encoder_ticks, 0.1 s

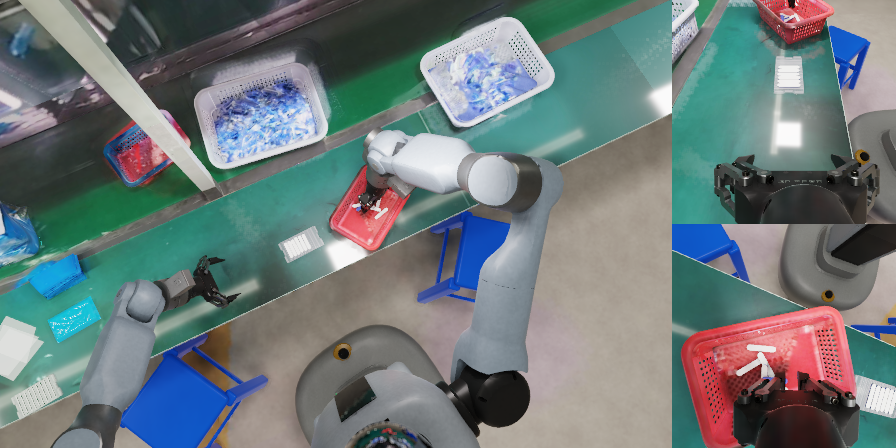R joints -121 -53 46 85 -46 46 12, 452 -295 64, -10 21 -97, -19 96 23, 16. L joints -33 -47 96 -77 -53 0 49, 499 123 50, -5 -57 -82, -100 9 0, 103. Camera 229 -44 1303, 19 -12 -98, -55 -84 0
670,1440,2575,3016,1521,2570,2184,16,1671,1516,3138,1168,1449,2043,2603,103

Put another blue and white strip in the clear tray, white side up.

636,1411,2524,2929,1405,2578,2355,16,1671,1516,3138,1168,1449,2043,2603,103
